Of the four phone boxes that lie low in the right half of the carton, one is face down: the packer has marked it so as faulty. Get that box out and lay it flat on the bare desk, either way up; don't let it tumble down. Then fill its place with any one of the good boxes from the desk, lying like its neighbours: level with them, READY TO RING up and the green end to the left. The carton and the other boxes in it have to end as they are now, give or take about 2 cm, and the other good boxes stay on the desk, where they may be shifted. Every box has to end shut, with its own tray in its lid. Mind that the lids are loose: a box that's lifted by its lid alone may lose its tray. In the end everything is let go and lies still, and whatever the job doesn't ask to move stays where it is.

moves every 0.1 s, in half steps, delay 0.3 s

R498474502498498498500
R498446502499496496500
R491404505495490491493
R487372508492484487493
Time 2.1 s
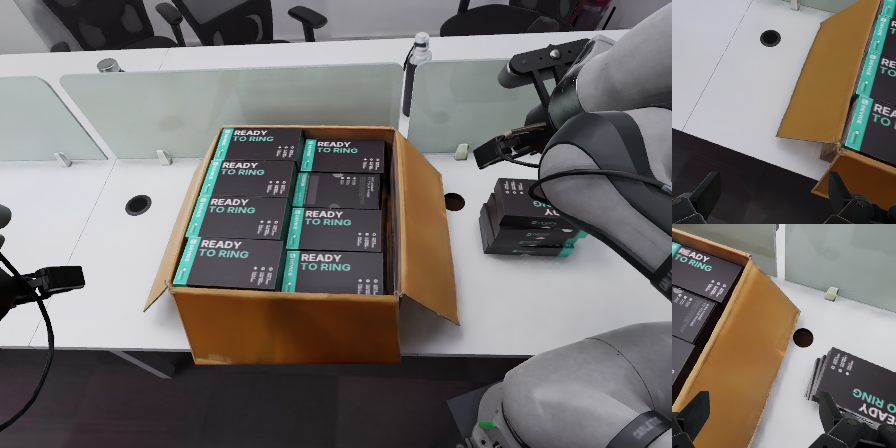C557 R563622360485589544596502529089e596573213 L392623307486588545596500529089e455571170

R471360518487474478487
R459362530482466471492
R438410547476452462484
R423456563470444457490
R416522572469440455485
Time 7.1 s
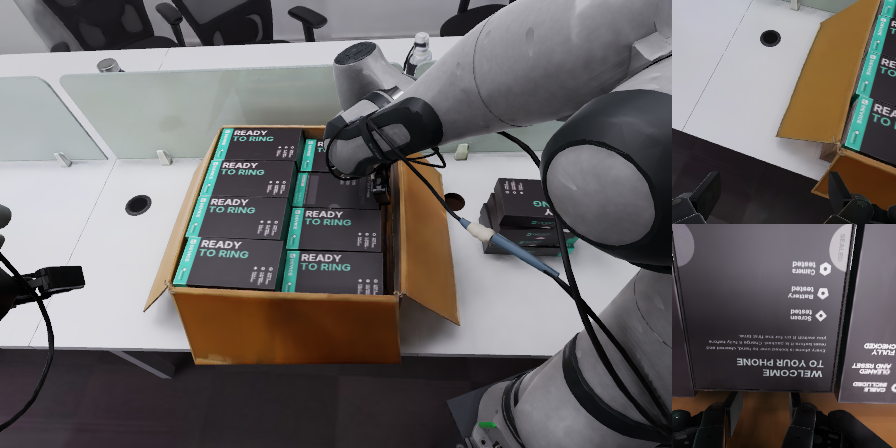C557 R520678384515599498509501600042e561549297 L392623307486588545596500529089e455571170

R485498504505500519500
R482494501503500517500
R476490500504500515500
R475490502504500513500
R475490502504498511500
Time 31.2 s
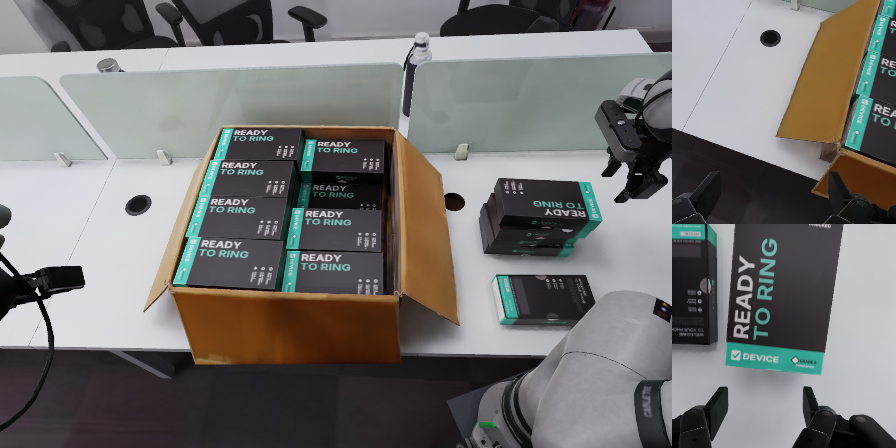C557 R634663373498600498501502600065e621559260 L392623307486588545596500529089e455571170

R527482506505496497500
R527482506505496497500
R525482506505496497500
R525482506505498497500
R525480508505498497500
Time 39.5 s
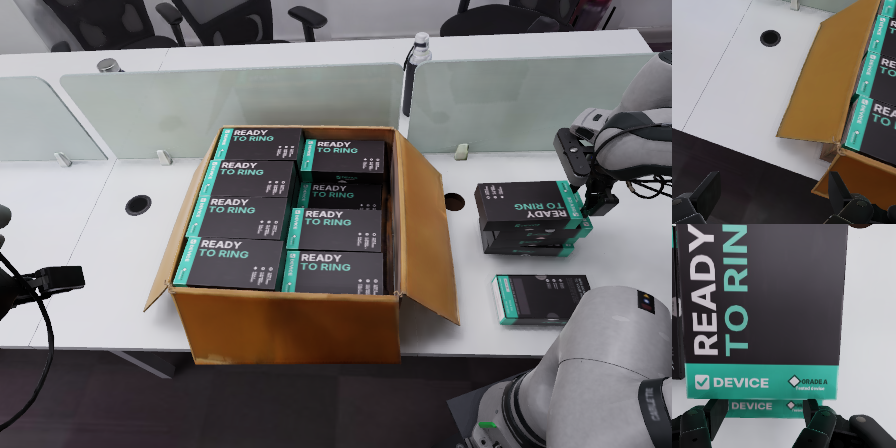C557 R624681376500600500501500600065e623559269 L392623307486588545596500529089e455571170

R510412500498480490500
R501388494495460479500
R473392490492444472505
R457406487491436468506
R448430484487430464507
R444448481486428461500
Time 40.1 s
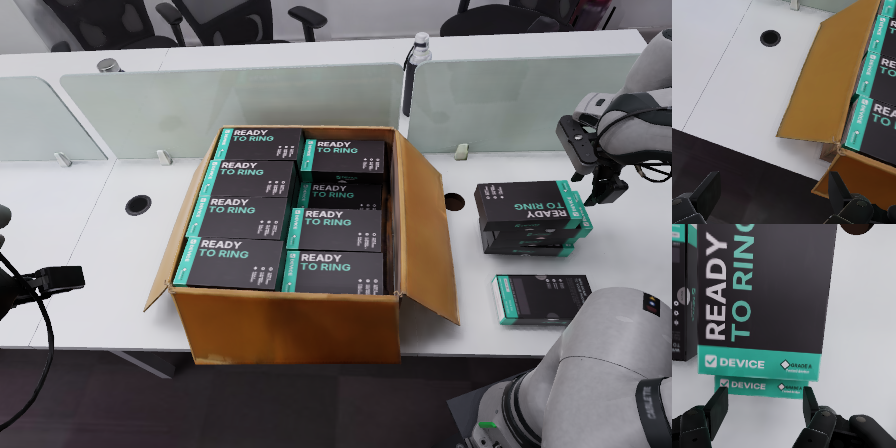C557 R621667378508600500483501599068e620557267 L392623307486588545596500529089e455571170

R443462479482428461505
R442468483480428458500
R443472487476430458505
R445474491475432456500
R446476496471432455505
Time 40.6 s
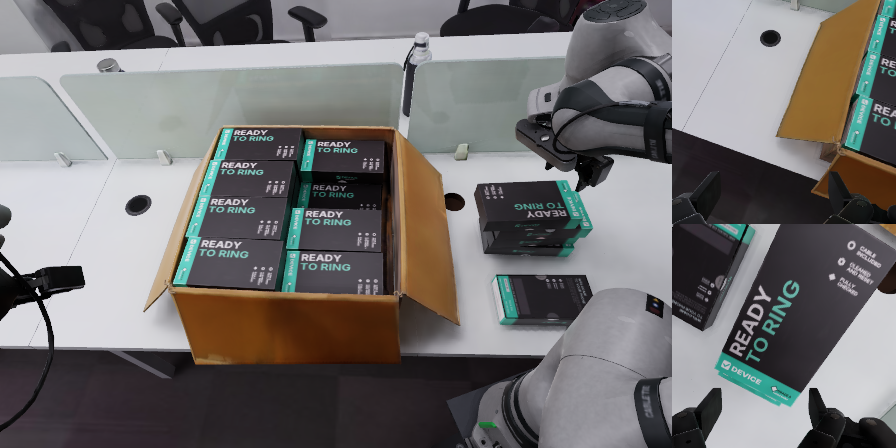C557 R607660377526596499447515584076e614554268 L392623307486588545596500529089e455571170

R448480498469434453500
R443486501465436452505
R439490505463438452500
R438504509461440451506
R436514510459444453500
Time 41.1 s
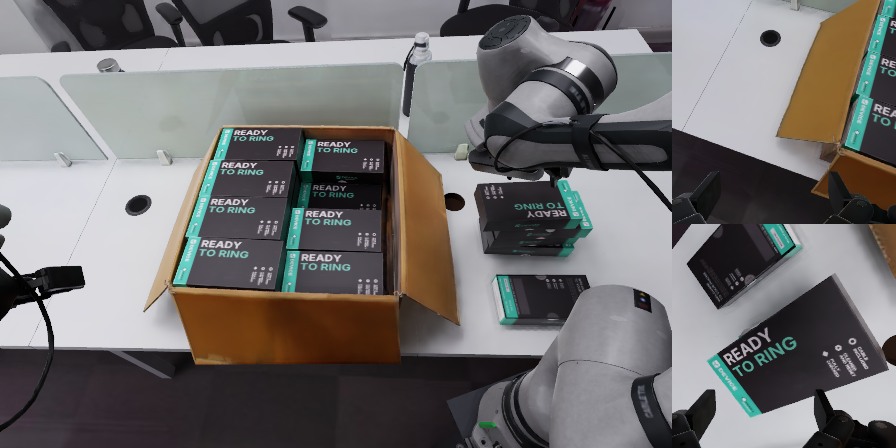C557 R591659376546589499424541550082e604550277 L392623307486588545596500529089e455571170

R450528510464458460500
R463540515469468465500
R481544519478478472500
R493546521483482477500
R503528519488488484500
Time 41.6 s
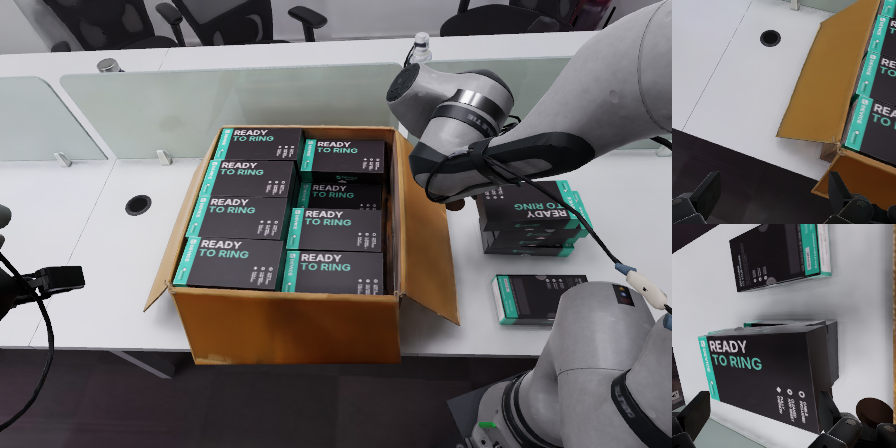C557 R576666374565576499424565512088e581546288 L392623307486588545596500529089e455571170

R505510517493494491500
R506494513497496495500
R502488510
R501486506
R501488504
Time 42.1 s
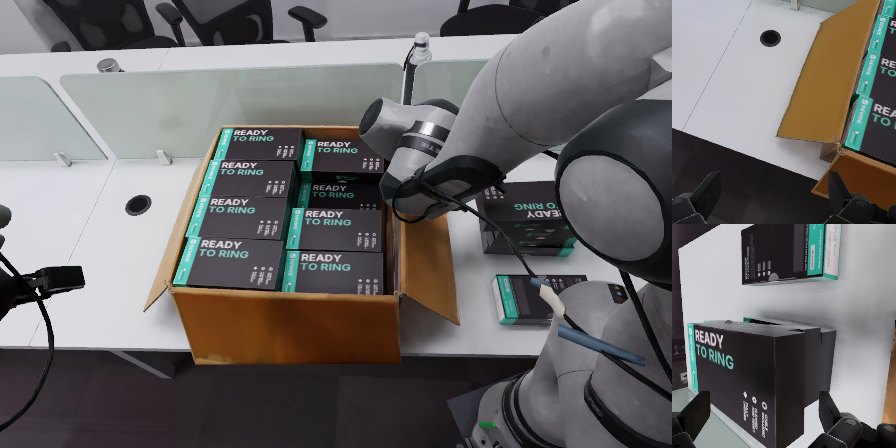C557 R575673376572569499431572502088e562548292 L392623307486588545596500529089e455571170

R501488504
R504488503
R504488503
R504488503
R504488503
R504488503
R504488503
R504490501
R502492498
R503492496
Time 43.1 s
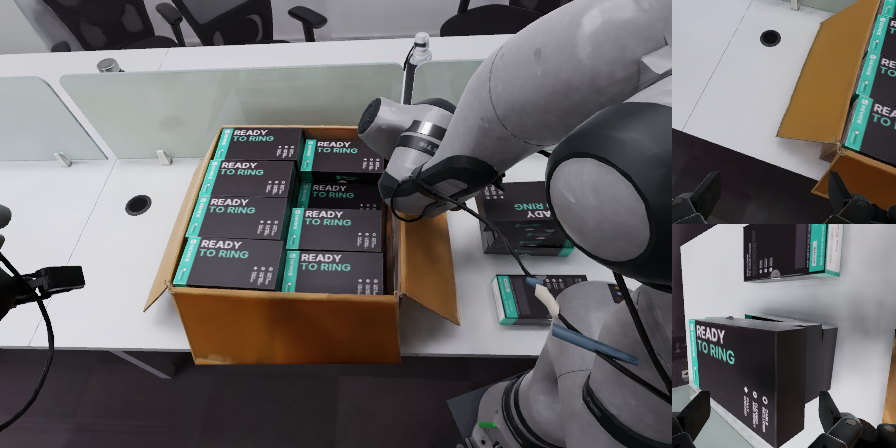C557 R574673377572569500431572501088e561548292 L392623307486588545596500529089e455571170

R501494496
R503494496
R503494496
R503494494
R503494494
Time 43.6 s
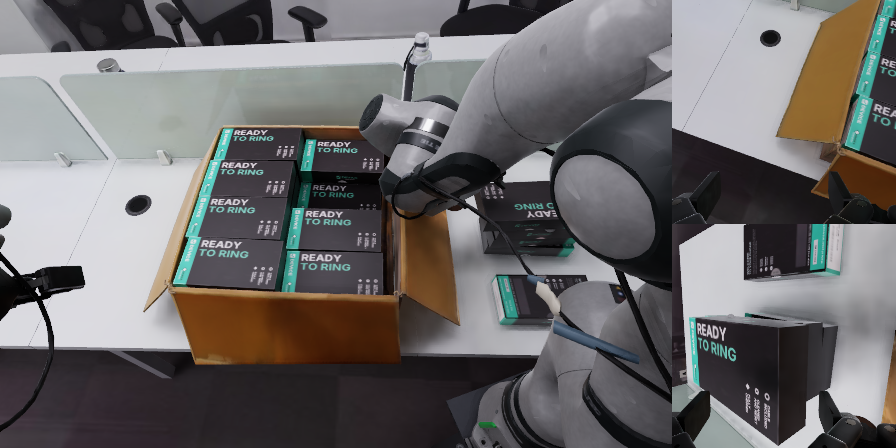C557 R575672377571570500430571501088e562548292 L392623307486588545596500529089e455571170

R503494494
R503494494
R503494494
R503494496
R503496496
R502498498
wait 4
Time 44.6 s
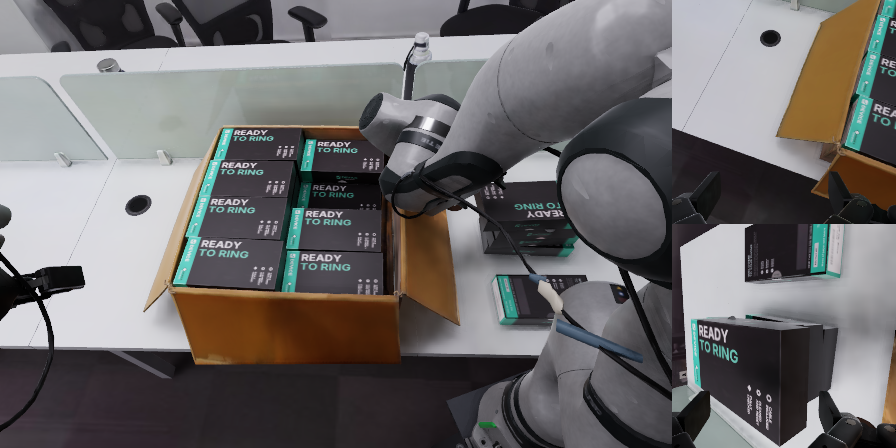C557 R575672377572570499430572501088e562548292 L392623307486588545596500529089e455571170

hold
R508514499
R514528498501500496500
R521542497
R522554501501500494500
R523556506501500492500
R525554506502500490500
R527546508504500488500
R529540509504500488500
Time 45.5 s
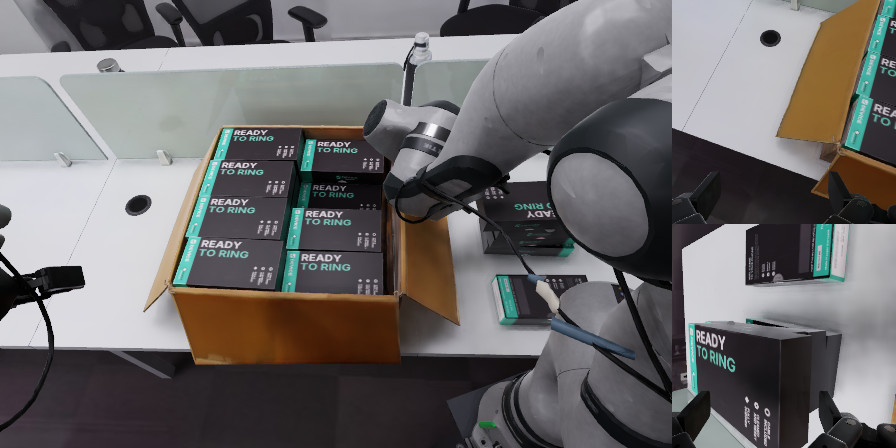C557 R578676375573568498432573500088e560548293 L392623307486588545596500529089e455571170

R529532509504500488500
R527526508506500489500
R525520510505500491500
R523518510505500493500
R523518510505500493500
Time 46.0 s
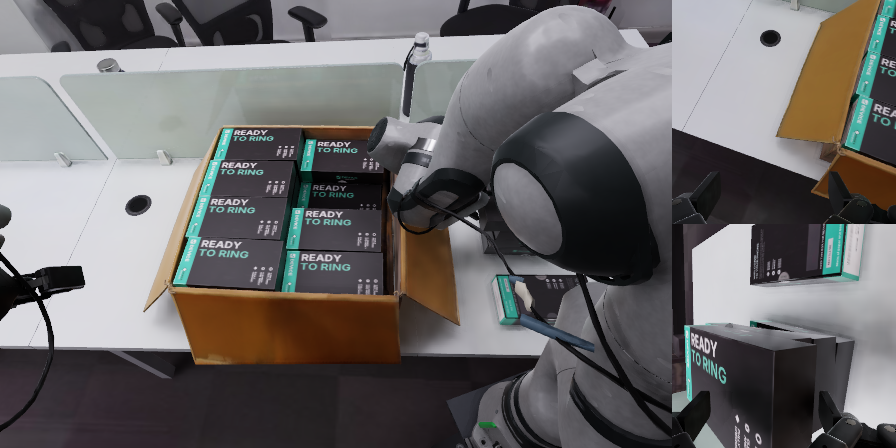C557 R583680375578563497437578499088e553551296 L392623307486588545596500529089e455571170

R523518510505500493500
R519518511507500495500
R513518510507498495500
R509516509507498497500
R507516509
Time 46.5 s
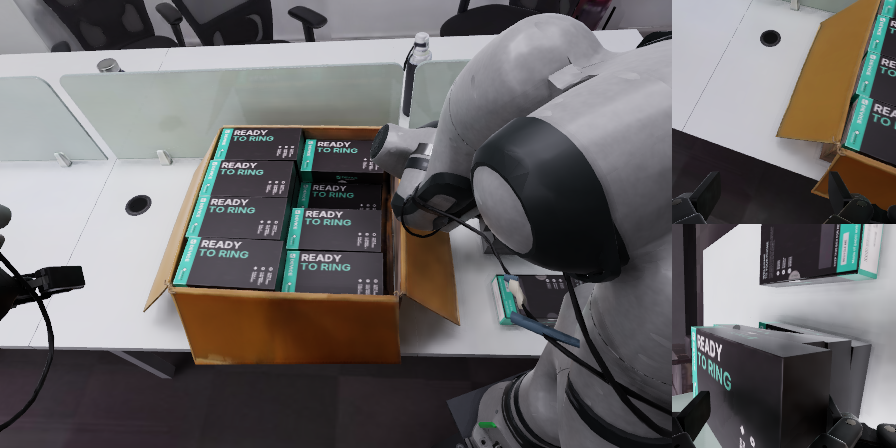C557 R587681375580559497440580499088e550552297 L392623307486588545596500529089e455571170

R505514509
R503514509
R503514509
R503514509
R503514509
R503512507
R503510505
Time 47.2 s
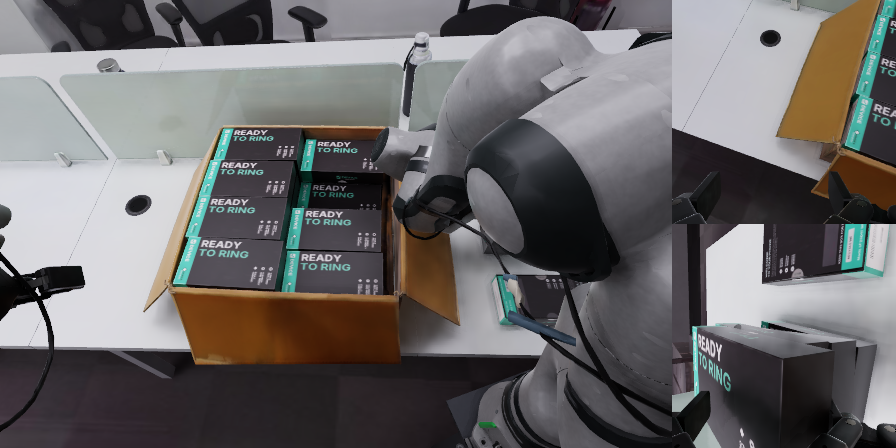C557 R587681375581559498441581499088e549553297 L392623307486588545596500529089e455571170

R503504505
R502502502
R502498502
hold
hold
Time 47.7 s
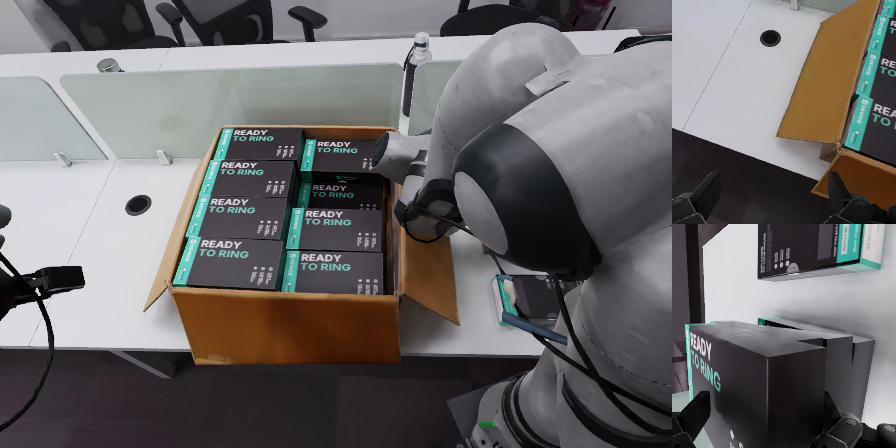C557 R588683376581558499442581500088e547553298 L392623307486588545596500529089e455571170

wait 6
R498494502
R498492502
R498484502500500498500
R496478499499500496500
R496462497499502492500
R497448495498502488500
R493430493499502484500
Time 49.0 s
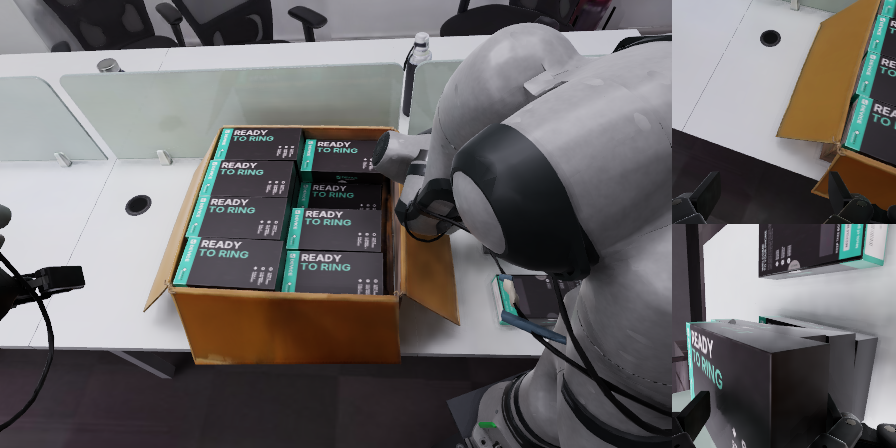C557 R588682377581558500442581501088e548553298 L392623307486588545596500529089e455571170

R491420491499500482500
R491412491499500482500
R491410491499502482500
R492418489499502484500
R492428489499502484500
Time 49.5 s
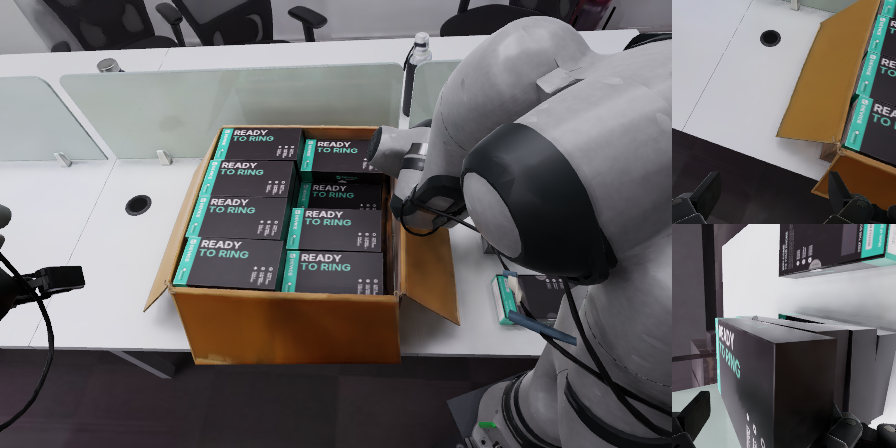C557 R588673378586551500449586501088e550552296 L392623307486588545596500529089e455571170

R492444489498502488500
R492456489498502490500
R491468491497500491500
R493474491497500493500
R493478491497500495460
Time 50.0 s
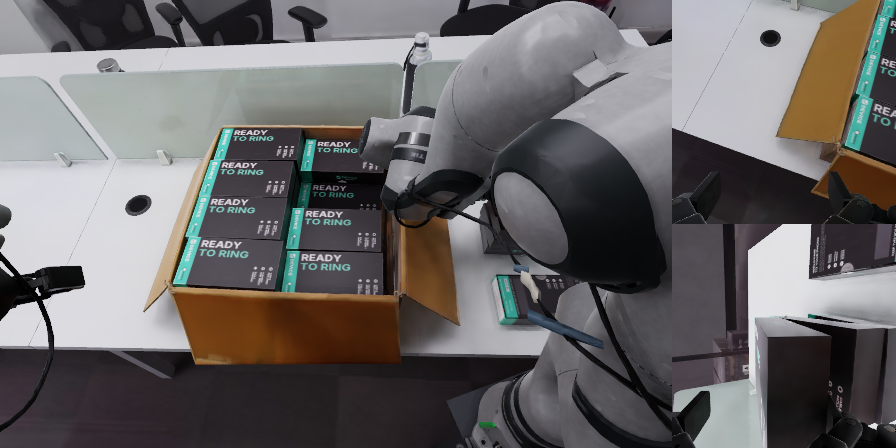C557 R588663377590544499456590501088e553550294 L392623307486588545596500529089e455571170

R494480489497500495460
R494480489497500495460
R494482489497502495460
R494482489497502495460
R494482489497502495460
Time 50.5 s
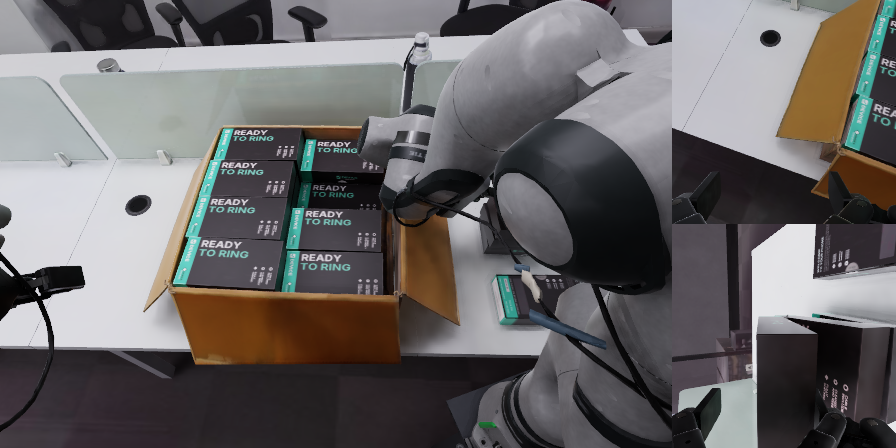C557 R588662378590544500456590501064e553550294 L392623307486588545596500529089e455571170

R494482489497502495460
R494482487497502495460
R494484489497500495460
R493488491498500498460
R495490493
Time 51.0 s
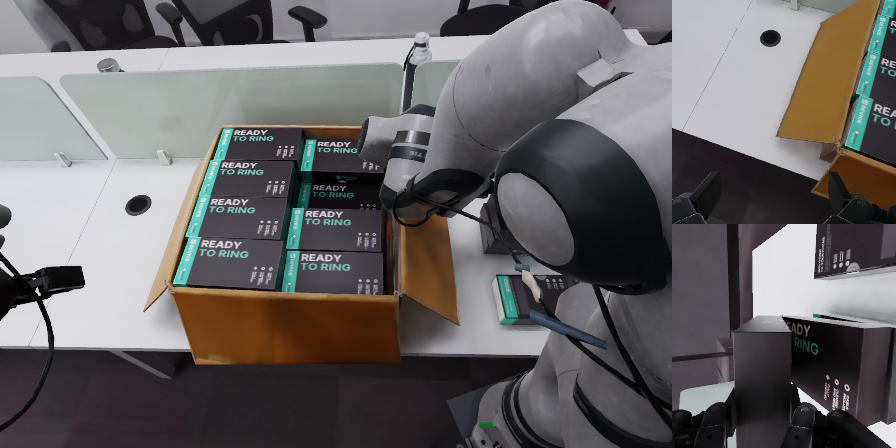C557 R588662377590543499457590501041e553550294 L392623307486588545596500529089e455571170

R497492493
R497492493
R497492493
R497474493
R497454493
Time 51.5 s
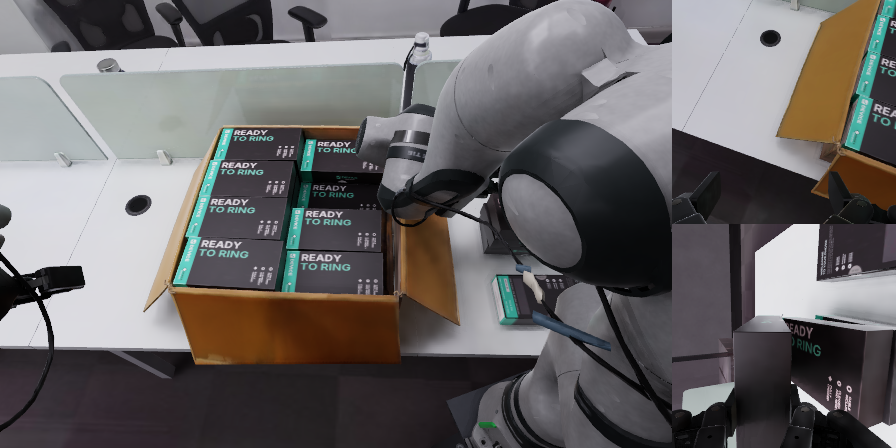C557 R587661377590543499457590501041e555550293 L392623307486588545596500529089e455571170

R497434495
R496422497
R496422497
R496426497
R496448497
R496468497
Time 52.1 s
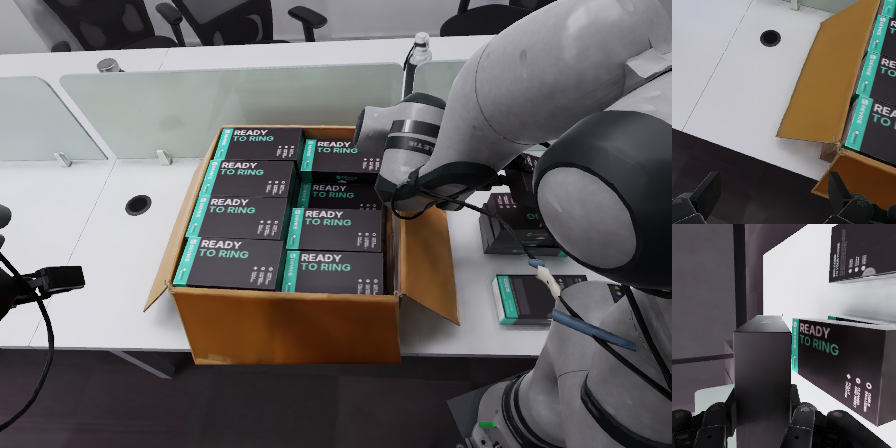C557 R588652377591541499459591502041e560548292 L392623307486588545596500529089e455571170

R496484497
R496490497496496497490
R496494497
R496494497
R498496498
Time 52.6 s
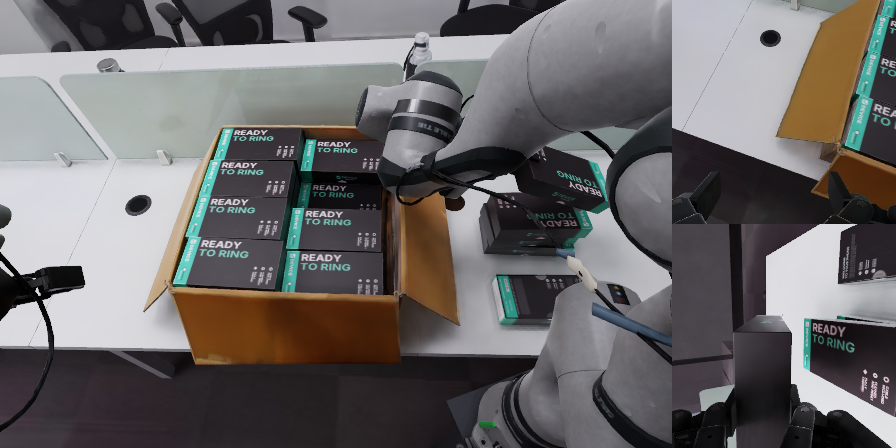C557 R588646376590544499457590502041e568546290 L392623307486588545596500529089e455571170

R498496498
R500496498
R500496498
R500496498
R498496498
R498496498
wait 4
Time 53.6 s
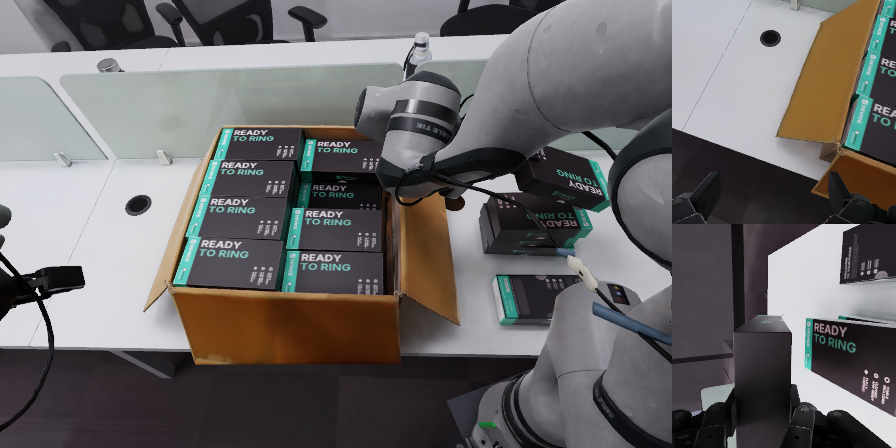C557 R587645376590543499457590501041e568546290 L392623307486588545596500529089e455571170

hold
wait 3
R494476497499516506490
R488448498500530512490
R474422498503552521490
R461406502506566529490
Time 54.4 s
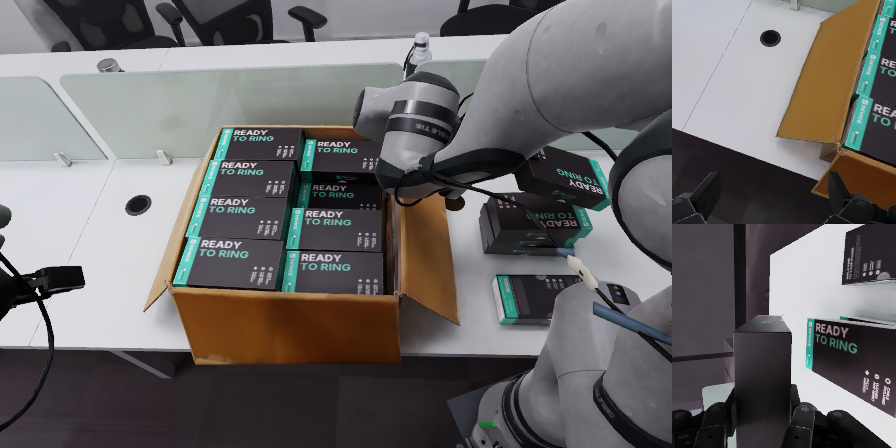C557 R587644376591542499458591501041e568546290 L392623307486588545596500529089e455571170

R452410509507576531490
R445416516510578530490
R436432520512580526490
R427442525513580520490
R421452528516580515490
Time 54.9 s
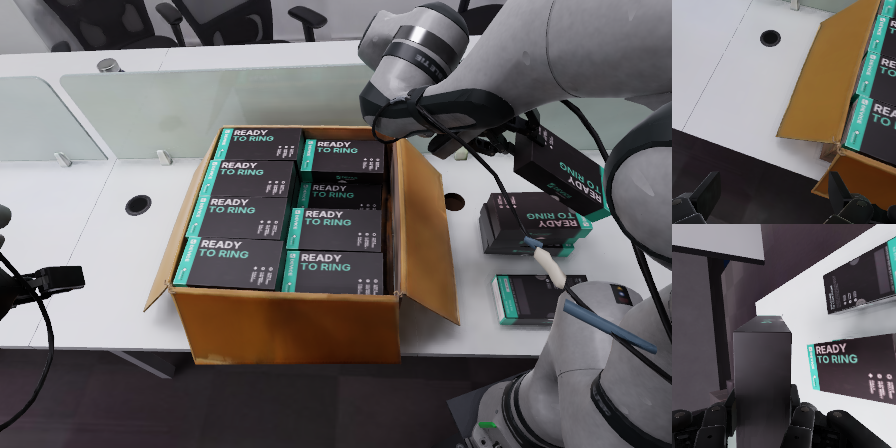C557 R582629373576557469447582521041e566547292 L392623307486588545596500529089e455571170

R418460532519582511490
R414470535521584509490
R413474537521584507490
R413480537521584505490
R413484537520584503490
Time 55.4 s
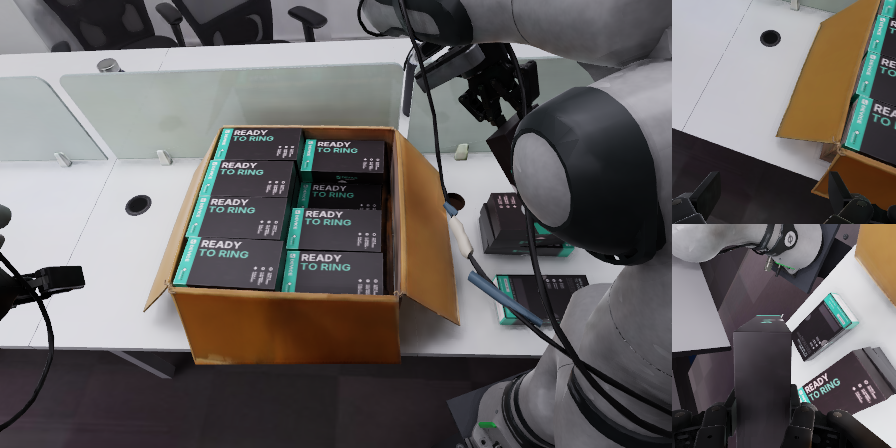C557 R569618372541570442456571555041e557551299 L392623307486588545596500529089e455571170

R413488537520584501490
R411492537518586499490
R411496537517586497490
R410498534515588496490
R410502532514588498490
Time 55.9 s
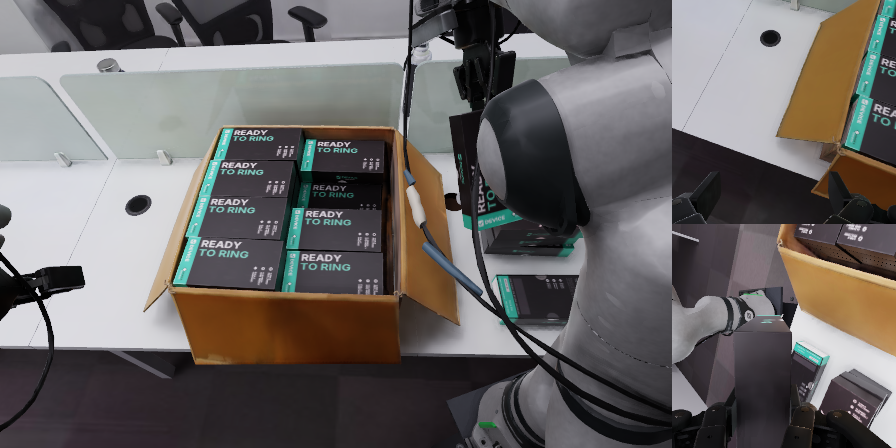C557 R554614374507578437487563577041e555553304 L392623307486588545596500529089e455571170

R406504534514590498490
R402508529514592502490
R399510525514592504490
R398512520511594508490
R396510516508596513490
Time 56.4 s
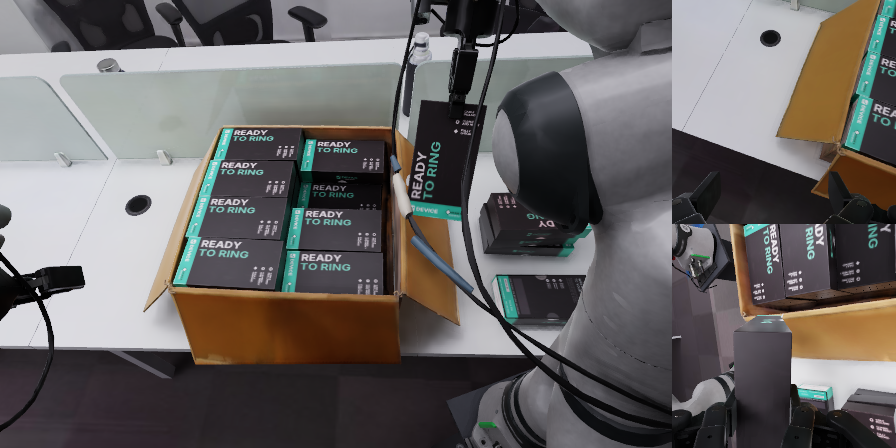C557 R542614377484582444526558577041e561551301 L392623307486588545596500529089e455571170

R395508512505596517490
R399506509503594519490
R404506505503594519490
R410506506503594517490
R418508509503594517490
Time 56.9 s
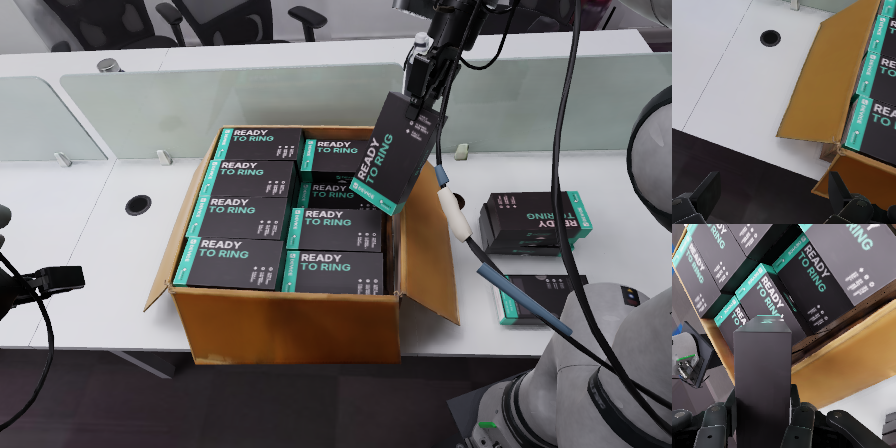C557 R526617380459584465562554557041e579546289 L392623307486588545596500529089e455571170

R425510513506594515490
R437514516506592515490
R447516518506590513490
R471510518504566511490
R491506519503544509490
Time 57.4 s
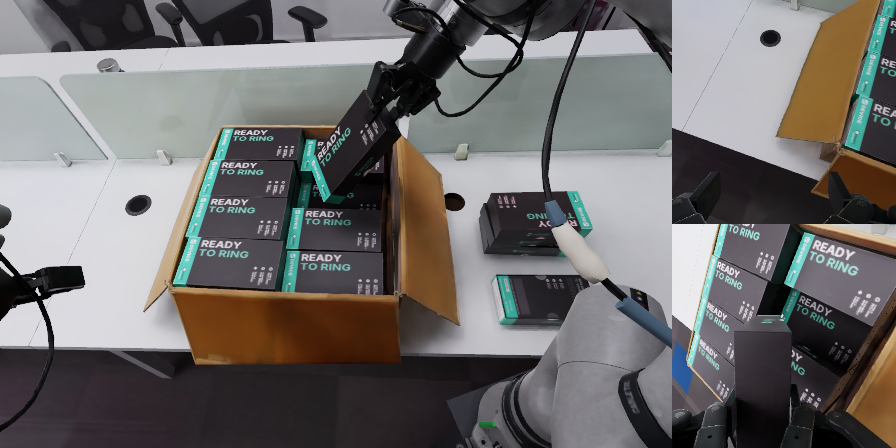C557 R508620380442581496579558518041e597547277 L392623307486588545596500529089e455571170

R506500523503528507490
R513496530501522506490
R513496530501520504490
R510496530501518504490
R508498530501518504490
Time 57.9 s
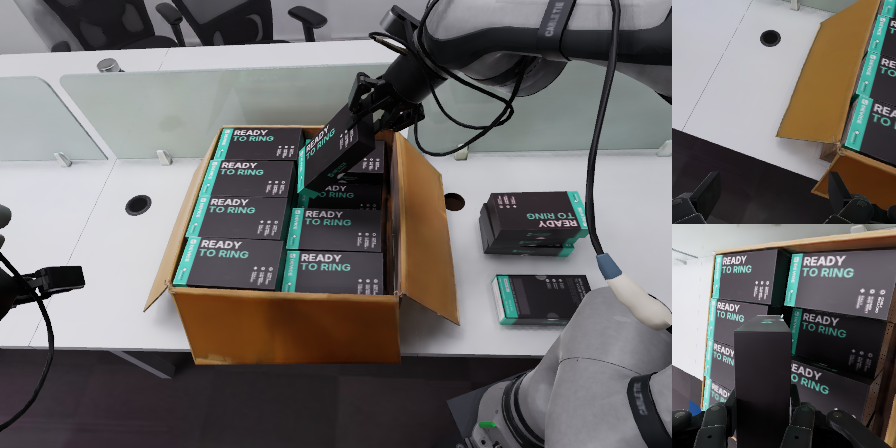C557 R505621379440580507580560506041e601548271 L392623307486588545596500529089e455571170

R508498530501518504490
R508498530501516504490
R508498530501516504490
R508498530501516504490
R508498530501516504490
R508496530501516504490
R506514529502516502490
R502530525502514502490
R501530522502512502490
R499534522502512502490
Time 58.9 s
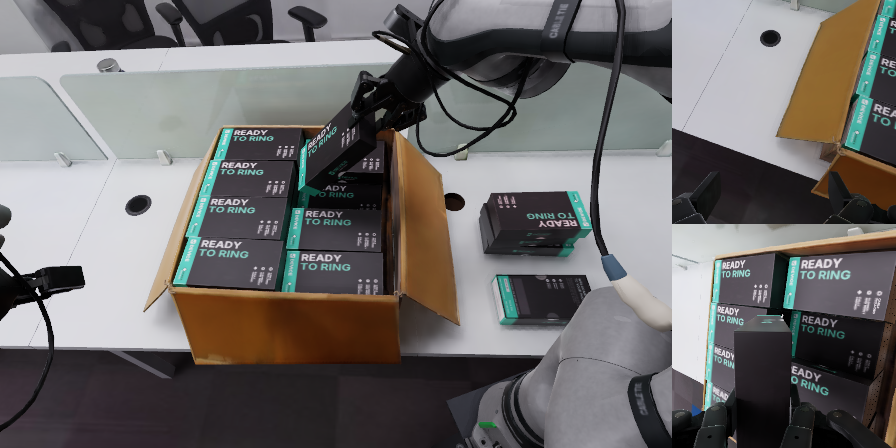C557 R505621380440579509580560504041e602548270 L392623307486588545596500529089e455571170

R496534524501510504490
R494534523501510504490
R494526525501508504490
R494524525501508504490
R494522527501508504490
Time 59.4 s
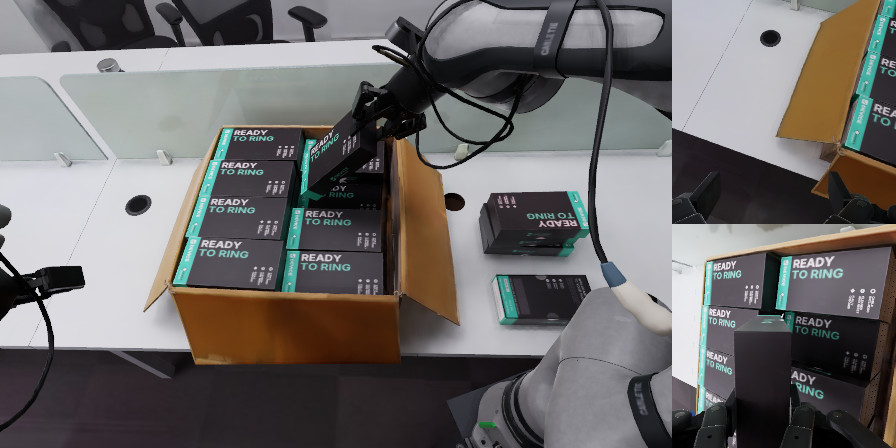C557 R505627379440580510580560503041e601548271 L392623307486588545596500529089e455571170

R494522527501508504490
R494524527501506504490
R496524528501506504490
R496522528503506505490
R497516530504508503490
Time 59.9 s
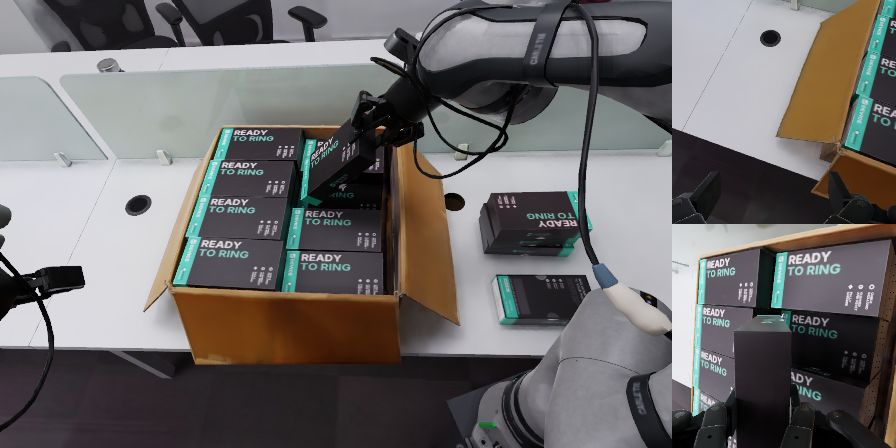C557 R505631379440580510580560503041e600548271 L392623307486588545596500529089e455571170

R498510528502508502490
R498506528501508504490
R498504528501508504490
R498504528501508504490
R498504528501508504490
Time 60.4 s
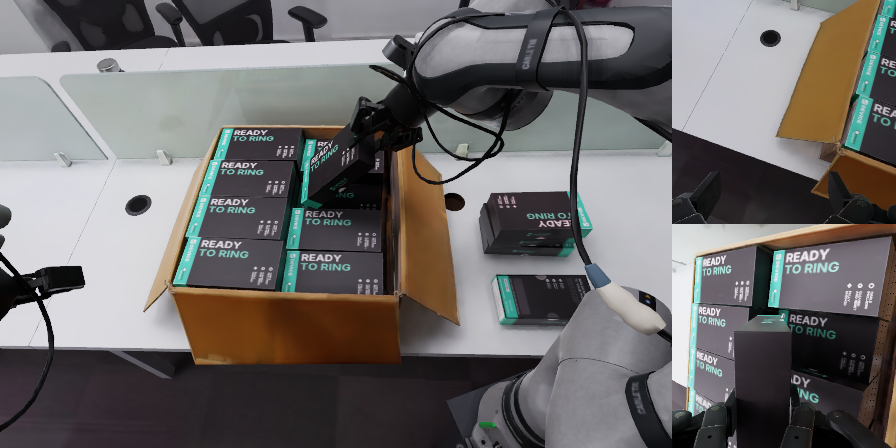C557 R505633379441580510580559503041e600548272 L392623307486588545596500529089e455571170

R498504528501508504490
R498504528501508504490
R498504524502506502490
R499504518
R498500512
R497496508
R497494508
R497494506
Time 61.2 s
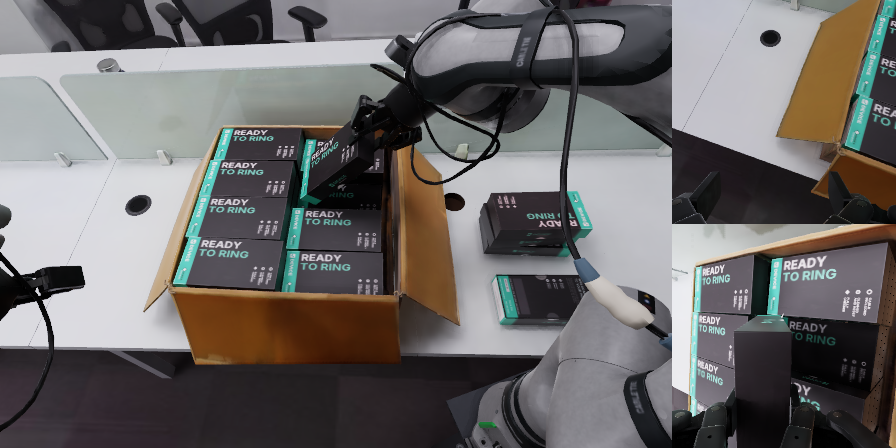C557 R505634381440579512580561500041e599547273 L392623307486588545596500529089e455571170

R499494506
R499494506
R499494506
R499494506
R499494506
R499494506
R499496506
R499498504
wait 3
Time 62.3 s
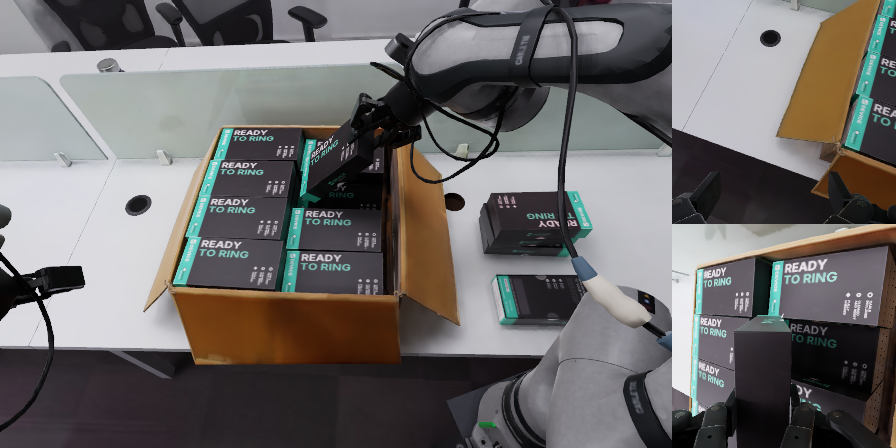C557 R505633382440579513579561501041e598547274 L392623307486588545596500529089e455571170

hold
R496508499498498498490
R492516499499498496490
R492522497497498495490
R491524495497498493490
R495520493
R497516491498498498490
R497514493498498498490
